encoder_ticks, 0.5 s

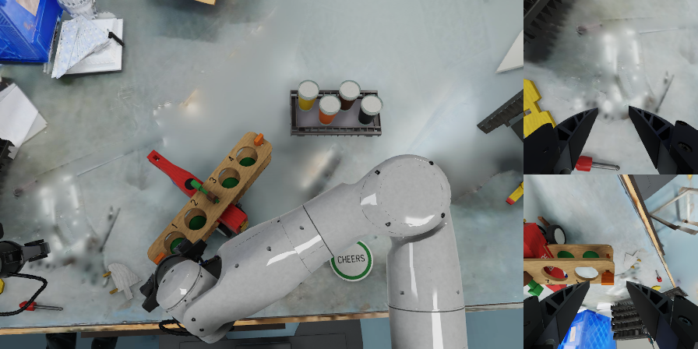R joints 12 -88 -10 -118 -29 -13 66, 253 189 190, 34 37 -86, -75 66 0, 59. L joints -77 -32 130 -102 -126 20 -10, 310 503 67, 31 -8 -95, 20 -97 14, 59. Camera 120 6 1026, 34 -2 -94, -5 -100 0
2186,1042,1933,701,1721,1903,2801,59,1174,1681,3524,891,619,2280,1932,59

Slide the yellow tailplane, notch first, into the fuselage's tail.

2186,1042,1933,701,1721,1903,2801,60,1075,1734,3666,956,448,2289,2121,60
